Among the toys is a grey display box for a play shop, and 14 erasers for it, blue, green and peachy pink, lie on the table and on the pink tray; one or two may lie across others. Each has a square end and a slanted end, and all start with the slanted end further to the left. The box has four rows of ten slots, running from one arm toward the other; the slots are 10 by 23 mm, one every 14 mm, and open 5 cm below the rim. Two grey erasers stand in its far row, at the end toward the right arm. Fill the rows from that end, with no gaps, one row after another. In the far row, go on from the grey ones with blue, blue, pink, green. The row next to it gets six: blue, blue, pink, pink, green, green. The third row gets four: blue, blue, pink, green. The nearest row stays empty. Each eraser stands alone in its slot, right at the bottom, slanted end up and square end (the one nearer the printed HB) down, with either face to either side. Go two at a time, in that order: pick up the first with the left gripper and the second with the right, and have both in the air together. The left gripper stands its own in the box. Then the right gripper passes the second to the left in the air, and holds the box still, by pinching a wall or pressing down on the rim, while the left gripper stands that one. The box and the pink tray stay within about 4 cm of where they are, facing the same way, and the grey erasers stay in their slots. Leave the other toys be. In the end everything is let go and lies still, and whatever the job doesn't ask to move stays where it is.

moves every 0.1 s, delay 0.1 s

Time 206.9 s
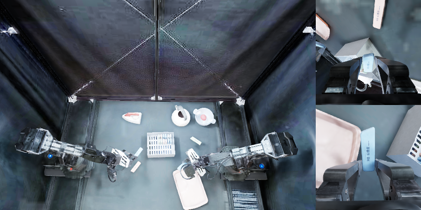C564 R538795297444583503547535419020 L470787306563576515571451450020

R494488523496508519490 L521480497483488490490
R494488523495508519490 L520483498482488491490
R493488524493508519490 L519486498482488492490
R493488525491509519490 L519488499481488493490
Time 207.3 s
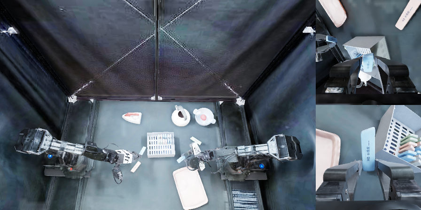C564 R536791306426567506528539412020 L476781306570571509571434474020

R493488525490508517490 L520488500482488493490
R494488525489507516490 L520488501482487493490
R494488526487506515490 L520489500481488493490
R495489525486505515490 L520488500482488493490
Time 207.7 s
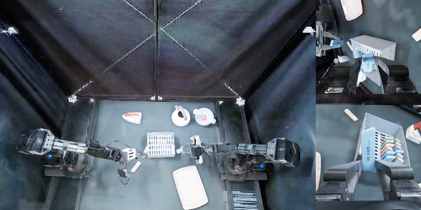C564 R533785316413550508510531405020 L482777306574567505567426500020

R495492524484504513490 L521488502481488492490
R494494523483503512490 L521489502481488492490
R493500522481501510490 L521488504481488492490
R492505522480500509490 L520488505482488493490
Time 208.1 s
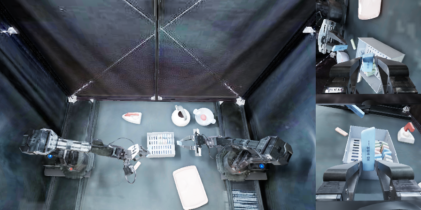C564 R532782324408538505501515401020 L488774307578562503560424524020

R494505515487499505490 L519488505481488493490
R496502506495499502490 L519488505481488492490
R497500500 L519488506481488492490
R497499501 L519488507481488492490
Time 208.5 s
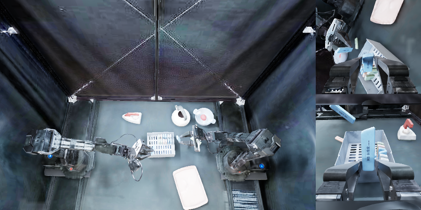C564 R531784329405532500499497400020 L494771309583556502547429552020

R497500501 L519489507481488492490
R498500500 L518488508481488491490
L517489508481488491490
R498499500 L517489509481489492490
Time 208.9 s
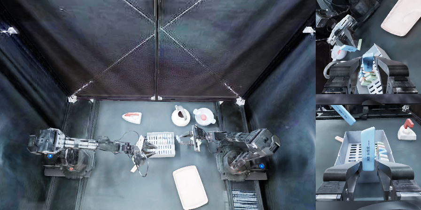C564 R531784330405532500500497400020 L500768311587549502532440573020

L517489509481489492490
L517491510482489492490
L518495509483489492490
L521497510482489492490
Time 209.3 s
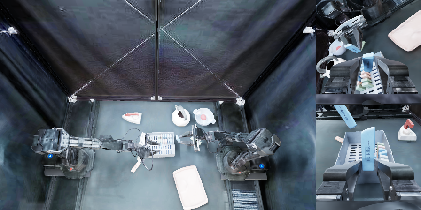C564 R530784330405531499500497400020 L505767314590543504516457589020

L523504511482488494490
L524509512482488495490
L523515511485490496490
L521519510488492498490
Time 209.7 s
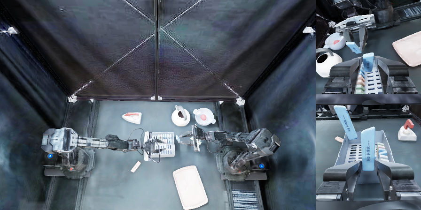C564 R530783330405531499500497400020 L512771318591540508501478598020

L517522509494495500490
L514520506498498502490
L510513504
L508510503500499501490
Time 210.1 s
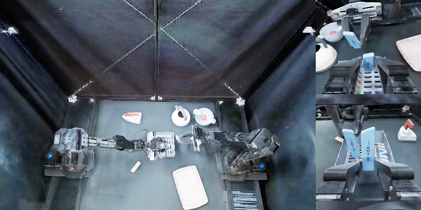C564 R530783330405531499500497400020 L517780320590543510495486599020

L507508503
L507507502501500500490
L506503502501500500490
L505502502
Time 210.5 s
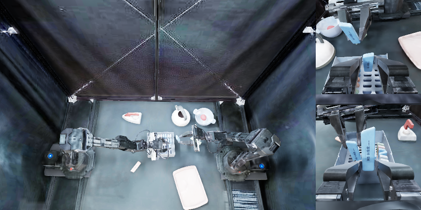C564 R530783330405531499500497400020 L519785321589545511494487599020

L505501502501500500490
L505502502
L505502502
L505500502501500500490
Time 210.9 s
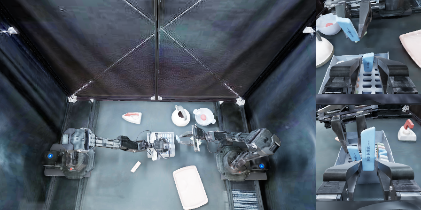C564 R530783330405531499500497400020 L520788322588547511494487599020

L504497501
L503495501
L503494501
L503494501
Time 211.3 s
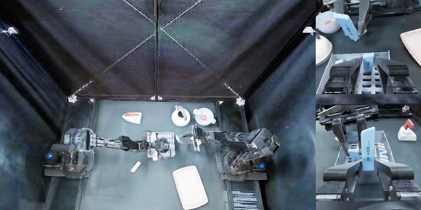C564 R530783330405531499500497400020 L520790322587548511494487599020

L503493501
L503493501
L502495501
L501496501
L501497501
L501496500
L500497500
hold
L500497500
L500497499
hold
L500498499
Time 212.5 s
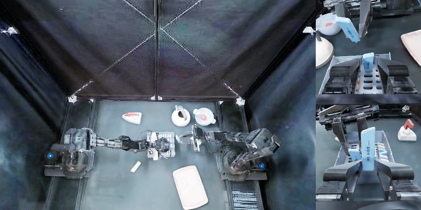C564 R530783330405531499500497400020 L521789322588547512494487599020

hold
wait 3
L500502500
L501503500500501499490
L500504500
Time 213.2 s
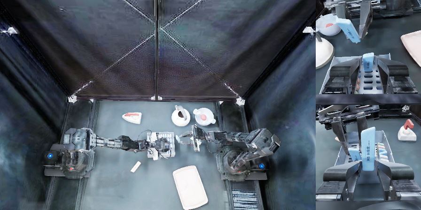C564 R530783330405531499500497400020 L521788322588546511494486599020

L500506500
L498511500499499502490
L497512500499499503490
L497514500499500503490
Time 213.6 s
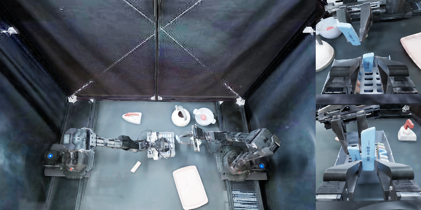C564 R530783330405531499500497400020 L521787322589544511494486599020

L497514499500500503490
L498515500499500503490
L498515498
L498515500
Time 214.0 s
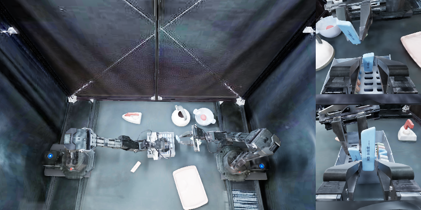C564 R530783330405531499500497400020 L521788322589545511495486599020

L498513499
L499513500
L499513500
L499513501
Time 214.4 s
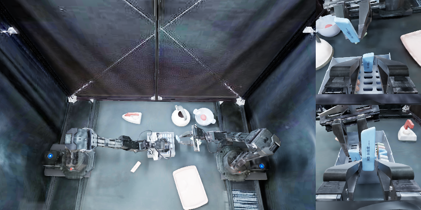C564 R530783330405531499500497400020 L521789322588546511495486599020

L499513500
L499511500
L499511500
L499510501
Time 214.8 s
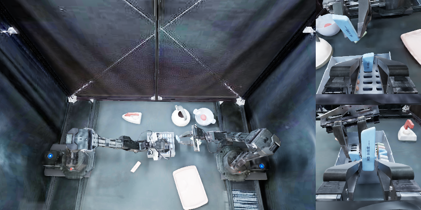C564 R530783330405531499500497400020 L521790322588546511495486599020

L499509500
L498509501
L498509501
L498509501
L498508500
L498508500
L498508500
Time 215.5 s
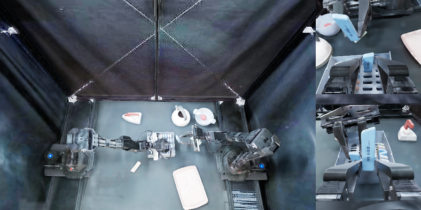C564 R530783330405531499500497400020 L522791322589545511495486599020

L498508500
L498508500
L498507500
L498507500
L498507499
L498506500
L498505500
hold
L500498500
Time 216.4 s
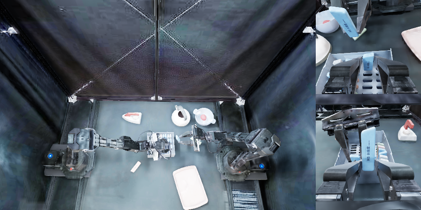C564 R530783330405531499500497400020 L521793322588547511495487599020

hold
L500499500500500499514
L500499499500500500510
L499500499500500500506
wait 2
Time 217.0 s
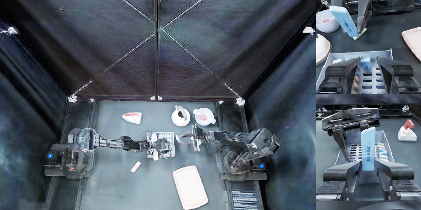C564 R530783330405531499500497400020 L521793322588547511495487599029

hold
L500491499501500498500
L500483499501500497500
L501476499501500495500
L501473499501500495500
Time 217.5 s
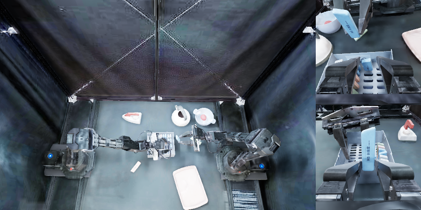C564 R530783330405531499500497400020 L521792323588546511494487599029

L501470505498501490505
L501466511495501484505
L500465519492503482508
L500463522491504481505
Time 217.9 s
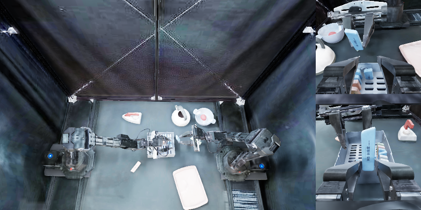C564 R530783330405531499500497400020 L521782324593534509494493600034

L505473517494505486500
L510482509497504491500
L513491504499503494500
L514495502500502496500
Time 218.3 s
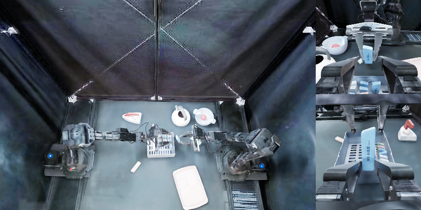C564 R530783330405531499500497400020 L523774329598520503497502600037

L513498502
L512498503
L512499503500500498500
L512499502
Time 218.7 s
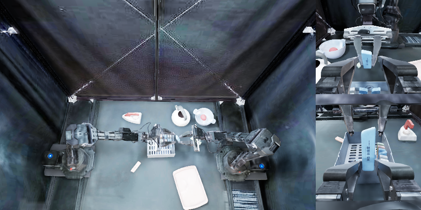C564 R530783330405531499500497400020 L526774329598518501499502600037

L509499502
L507497501
L505497501
L505497501
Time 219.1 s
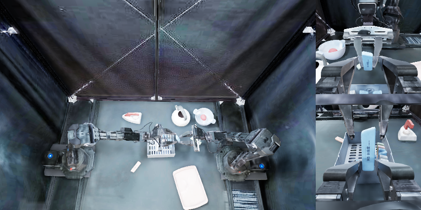C564 R530783330405531499500497400020 L528774330598518501499502600037

L504497500
L504497500
L503499500
L502499500
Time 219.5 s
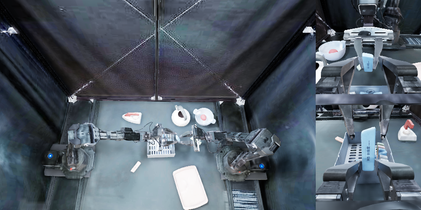C564 R530783330405531499500497400020 L528773330599517501498502600037

hold
hold
hold
L500500500500501500462
L500499500500501500462
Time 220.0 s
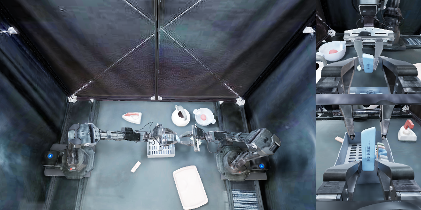C564 R530783330405531499500497400020 L529773330599517501498502600030

L500500500500500500477
L500499500500500500481
L500500500500500500481
L500499500500500500481
R500500500500500500514
R500500500500500500513
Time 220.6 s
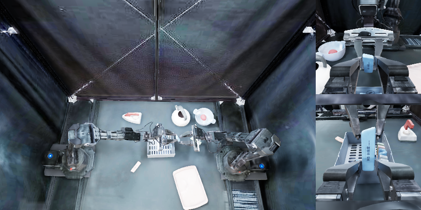C564 R530783329405531499500497400021 L529773330599517501499502600020

R500501500500500500510
hold
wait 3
R502501500 L493497500
R503501500499501500500 L486494500
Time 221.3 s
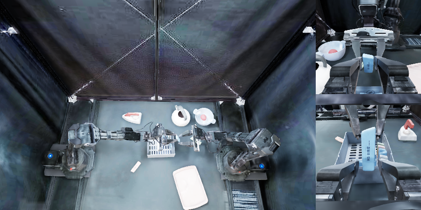C564 R530784329405531499500497400031 L529773330599517501499502600020

R504502500 L478493491504497504490
R505502501 L473495485508495508490
R494506501500500496500 L470499475511496512490
R482508500501498493500 L468502470511497515490
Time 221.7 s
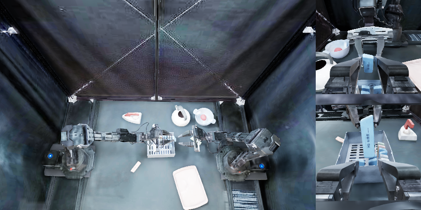C564 R531784329405532500499497400031 L522771328597522506495494600020

R477510499502497492500 L473512477507498515490
R477510499502497493500 L480521485503498514490
R485510501501499496500 L491528496500498511490
R491508502 L498528501499498508490
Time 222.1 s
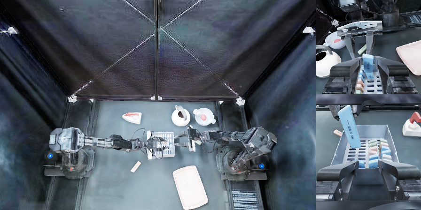C564 R525788329408540497502498400031 L515774320593536511495483598020

R495505502 L501526502499499506490
R496505501 L503522502500500504490
R497507500 L504518502
R499508500 L504518502500500503490
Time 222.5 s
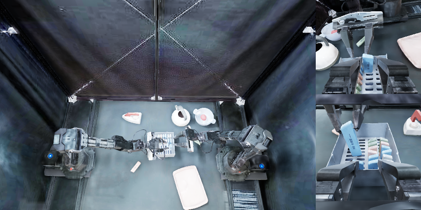C564 R523790329408539497502498400032 L515781321590542512495484599020

R500508500 L503513503
R501508500 L502511503
R502508499 L502511503500499502490
R502507499 L502511504
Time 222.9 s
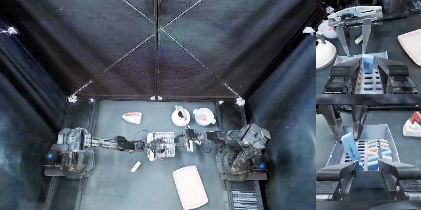C564 R522790329407538498502498400032 L516785321589544511496484599020

R502508499501499497500 L503511504
R502508499501499497500 L502510503500499502490
R502507500 L501506503
R502507499 L500504503
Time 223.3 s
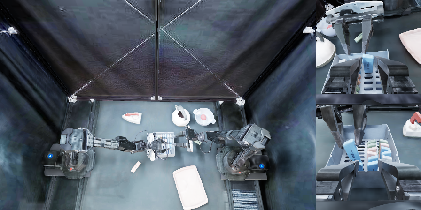C564 R522790329407538498502499400032 L517787321588545512495484599020

R502507499 L500504502
R502507499 L500504502
R502508499 L499504502
R502507499 L500503502
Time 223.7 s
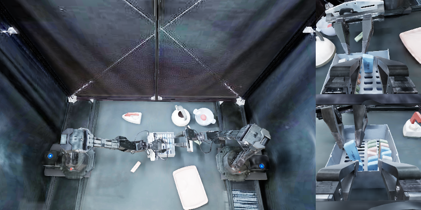C564 R522790329407538498502499400032 L517788321588546512495484599020

R502508500 L499502502
R502507499
R502507499
R502508500
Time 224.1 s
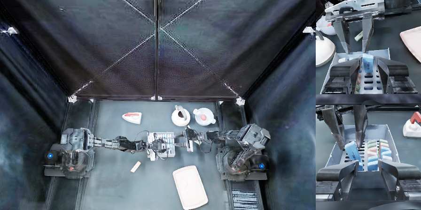C564 R522790329407538498502499400032 L517788322588546512495484599020

R502508500
R502507500
R503507499
R503507499 L501501499
R503507500 L502501499500501498490
R503507499 L502503499
R503507499 L500504500500500500490
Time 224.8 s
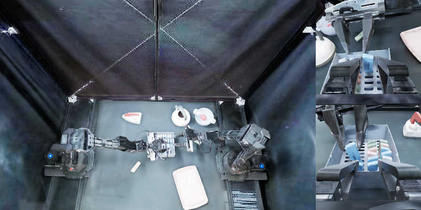C564 R522790329407538498502499400032 L517788322588545512495483598020

R502507500 L499506500
R502507500 L499506500
R503507499 L499505500
R503507499 L499505499499500501490
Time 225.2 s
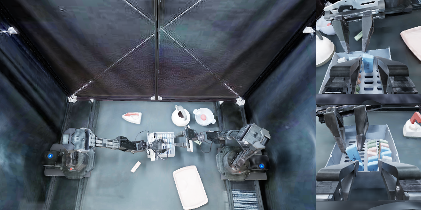C564 R522790329407538498502499400032 L518790322588545512495483598020

R503507499 L499506499
R502507500 L499506499
R502507500 L499506500
R503507499 L499506500
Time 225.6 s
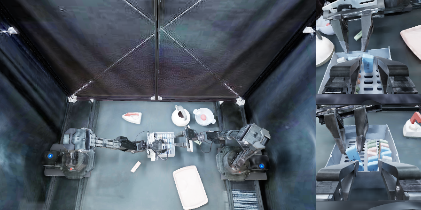C564 R522790329407538498502499400032 L518790322588546512496483598020

R503508499500500497500 L499506500
R503507500 L499506500
R503508499501500497500 L499505500
R502507499 L499506500
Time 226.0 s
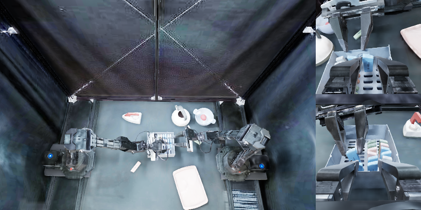C564 R522790329407537498502499400032 L518792322588546512496483598020

R503508499500500497500 L499504500
R503508499500500497500 L499502501
R503508499500499497500 L499502500
R503507500500500497500 L499503501
R503508499500500497500 L499502501
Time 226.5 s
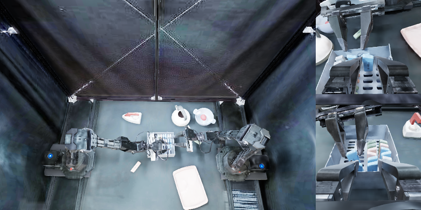C564 R522790330407537498502499400032 L518792322588546512496483599020

R503508499500500497500 L499502500
R504508499500500497500
R504508499500499497500
R503508499500499497500
R503508499500500497500
R503507498500500497500
R503508499500500497500
R504507499500500497500
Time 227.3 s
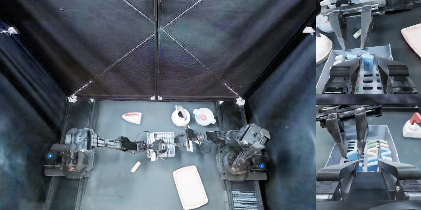C564 R522790330407537498502499400032 L518793322588546512495484599020

R504508499500500497500
R504508499500499497500
R503507499500499497500
R503508499500500497500
R503507499500500497500
R503507499500500497500 L499500500500500500514
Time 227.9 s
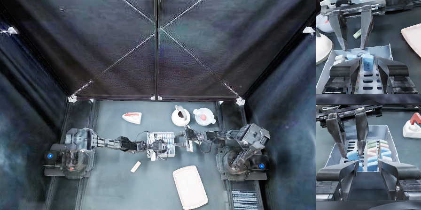C564 R522790330407537498502499400032 L518793322588546512495484599020

R503507499500500497500 L499501500500500500510
R504507499500500497500 L499501500500500500507
R504508499500500497500
R504507499500500497500
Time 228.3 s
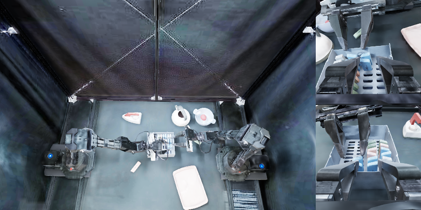C564 R522790330407537498502499400032 L518793322588546512495484599029

R503507499500500497500
R503507499500500497500 L500493500500500499500
R503507499500500497500 L499486500500500497500
R503504499 L500478500501500496500
R502500499501499498500 L501471500501500494500
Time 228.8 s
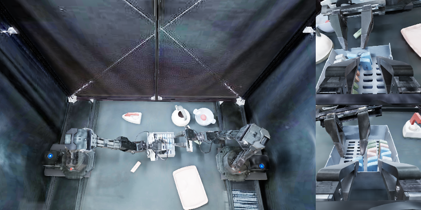C564 R522790330407537498502499400032 L517792322588545512495484599029

R502496500502500500500 L494467495505504497500
R502492500503500501500 L487463490509507499500
R502485500504500503500 L481466486513510502505
R503480499504500504500 L478472483514512504505
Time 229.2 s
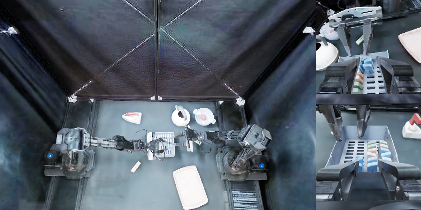C564 R522789330407537498502501400032 L514782321590543511499478598030

R513481501507505500500 L479481481515513506500
R523484503510510496500 L480488481516514507500
R528493503510513491500 L480494481516514508500
R529502502507514488500 L480497482517514509500
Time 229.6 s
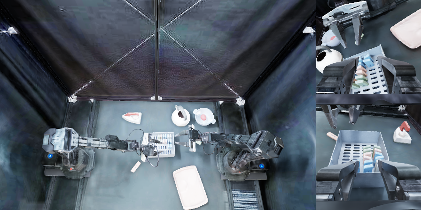C564 R527783331408538509495511401032 L507777317587549506515461591033

R531509502504514485500 L480498481517514509500
R532512504501514484500 L480499481516514509500
R532513503499514484505 L480500482516514509500
R532514502497514484505 L480500483516514509500
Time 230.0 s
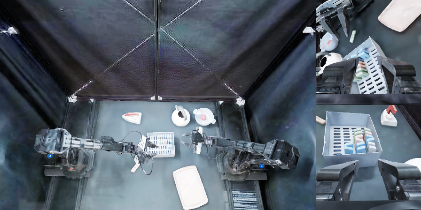C564 R537785332419552526481519404033 L499777312582558503535447577033

R531514501494513484500 L480500483516515509500
R531515502492513484500 L481500482516515508500
R528512502491512484500 L481501483516514508500
R525510502491512485500 L481501484516514508500
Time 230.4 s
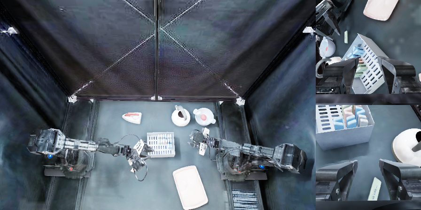C564 R549790333436569534469518407036 L492778308575566502553438558033

R521506502489512487500 L481500484516515507500
R519505503489512488500 L481501484517515507500
R517505503488512488500 L481501484516515507500
R516505504488512488500 L481502484516515508500
